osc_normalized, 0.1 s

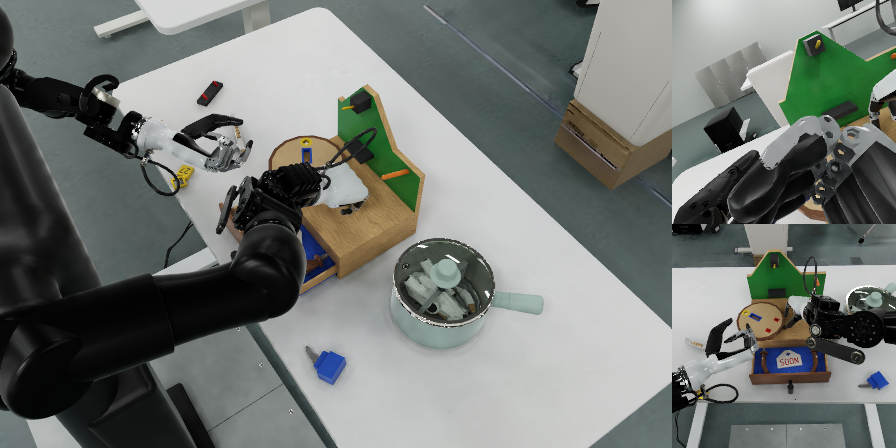R 496 16 86, 7 76 -65, 100 -9 0, 38, tips -68 128 181, -66 180 195, -65 125 143, -84 131 130, -103 137 119. L 400 123 200, 100 -4 -5, -6 -91 -42, 32, tips 38 110 195, 41 175 209, 45 124 154, 66 127 145, 87 134 139. Camera 105 -620 998, 32 50 -81, 84 -55 0

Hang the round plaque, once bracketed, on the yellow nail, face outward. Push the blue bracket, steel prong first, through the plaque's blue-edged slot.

[-0.003, -0.018, -0.012, 0.000, 0.009, -0.007, 0.21, 0.000, 0.000, 0.000, 0.000, 0.000, 0.000, 0.000, 0.000, 0.000, 0.000, 0.000, 0.000, 0.000, 0.000, 0.000, 0.024, 0.042, -0.031, 0.139, -0.089, -0.063, 0.37, 0.000, 0.000, 0.000, 0.000, 0.000, 0.000, 0.000, 0.000, 0.000, 0.000, 0.000, 0.000, 0.000, 0.000, 0.000]
